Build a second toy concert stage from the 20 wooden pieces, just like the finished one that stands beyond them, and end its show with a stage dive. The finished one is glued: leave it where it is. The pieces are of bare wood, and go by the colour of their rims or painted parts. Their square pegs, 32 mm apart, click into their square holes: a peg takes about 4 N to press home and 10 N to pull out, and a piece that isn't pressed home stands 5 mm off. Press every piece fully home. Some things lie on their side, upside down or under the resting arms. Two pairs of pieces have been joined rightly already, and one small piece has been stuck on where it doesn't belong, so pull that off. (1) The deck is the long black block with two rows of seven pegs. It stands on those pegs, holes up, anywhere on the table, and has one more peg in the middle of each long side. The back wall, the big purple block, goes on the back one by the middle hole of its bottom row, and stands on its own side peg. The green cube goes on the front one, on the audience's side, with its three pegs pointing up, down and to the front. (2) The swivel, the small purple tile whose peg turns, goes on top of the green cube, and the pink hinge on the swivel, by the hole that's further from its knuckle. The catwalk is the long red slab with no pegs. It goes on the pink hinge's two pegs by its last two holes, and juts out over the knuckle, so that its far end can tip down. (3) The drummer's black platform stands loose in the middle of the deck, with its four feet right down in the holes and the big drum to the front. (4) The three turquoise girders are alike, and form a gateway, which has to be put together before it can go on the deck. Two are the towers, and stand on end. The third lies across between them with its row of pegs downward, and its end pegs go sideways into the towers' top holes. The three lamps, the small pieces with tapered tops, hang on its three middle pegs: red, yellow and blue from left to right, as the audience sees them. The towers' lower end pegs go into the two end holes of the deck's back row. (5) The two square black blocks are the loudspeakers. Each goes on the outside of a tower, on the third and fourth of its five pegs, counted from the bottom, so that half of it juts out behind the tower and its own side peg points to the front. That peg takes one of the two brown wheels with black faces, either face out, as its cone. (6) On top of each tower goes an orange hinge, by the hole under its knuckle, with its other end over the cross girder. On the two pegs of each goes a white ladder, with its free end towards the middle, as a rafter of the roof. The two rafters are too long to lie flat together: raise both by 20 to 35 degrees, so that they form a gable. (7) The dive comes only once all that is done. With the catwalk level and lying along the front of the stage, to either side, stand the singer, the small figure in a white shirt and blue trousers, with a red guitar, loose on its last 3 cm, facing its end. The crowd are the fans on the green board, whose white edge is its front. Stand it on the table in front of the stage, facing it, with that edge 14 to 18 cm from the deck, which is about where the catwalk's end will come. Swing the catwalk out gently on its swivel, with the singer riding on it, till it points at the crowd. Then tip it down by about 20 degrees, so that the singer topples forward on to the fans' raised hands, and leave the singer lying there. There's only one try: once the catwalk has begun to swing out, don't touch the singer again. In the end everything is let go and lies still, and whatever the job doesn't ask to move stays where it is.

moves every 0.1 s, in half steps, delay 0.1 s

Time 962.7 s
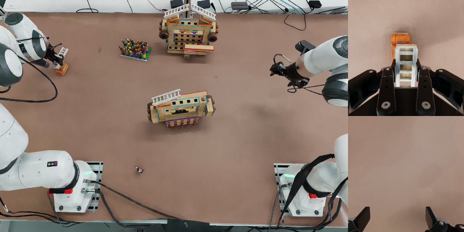C571 R613713369495596526586518451088e711634280 L333749414494599510404491527032e368612320

L498506496
L498506496
L498506496
L498506496
L498506496
L498506496
L498506496
L498506496
L498506496
L498506496
L498506496
L498506498494500496490
L500506500490500492490
L500500500496502496490
L500494500504502502490
L502488498506500504490
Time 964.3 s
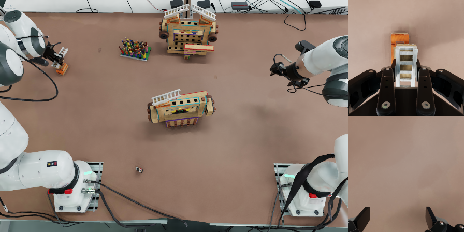C571 R613713369495596526586518451088e711634280 L333749415496600507404494527032e368613321

L502484496506500504490
L502484494
L502484494
L502484492
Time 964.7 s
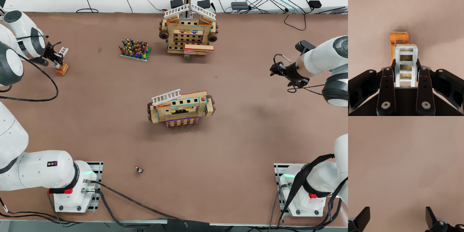C571 R613713369495596526586518451088e711634280 L333749415495600507404494527032e368613321

L502484492
L502484492
L502484492
L502484490
L502484490
L502484490
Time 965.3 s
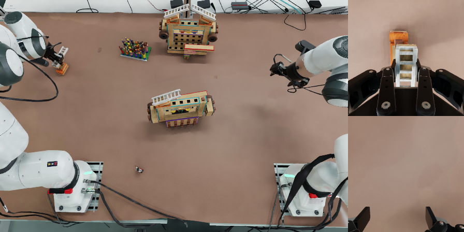C571 R613713369495596526586518451088e711634280 L333749415495599510404492527032e368612320

L502484492
L500488496
L500492498
hold
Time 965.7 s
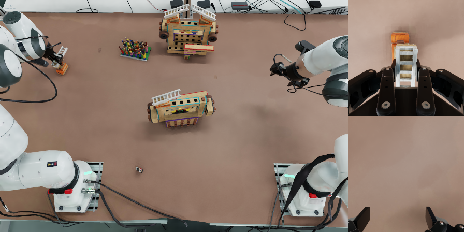C571 R613713369495596526586518451088e711634280 L333747414494599510404492527032e369611319

hold
L500504500
hold
hold
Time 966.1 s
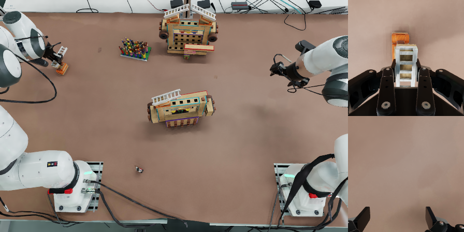C571 R613713369495596526586518451088e711634280 L333747414494599510404491527032e369611318

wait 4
L498502502
L498502504
L500504498
L502504494504502500490
L504506488
L506506486508502500490
L508506484510502498490
